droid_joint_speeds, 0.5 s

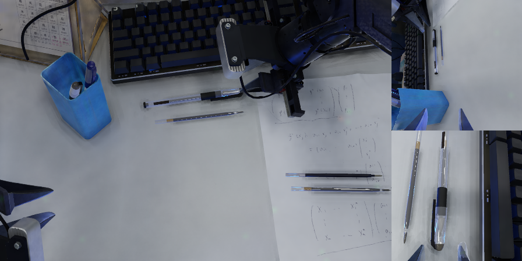R joints 18 141 119 -46 -33 -77, 491 -29 39, 8 61 -78, 97 15 22, 28. L joints 4 59 22 -6 44 99, 267 210 113, 57 -66 -49, -63 3 -78, 26. Camera -5 0 715, 52 5 -85, 1 -100 -6

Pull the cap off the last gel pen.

[0.00, 0.00, 0.00, 0.00, 0.00, 0.00, 0.68, 0.00, 0.00, 0.00, 0.00, 0.00, 0.00, 0.71]
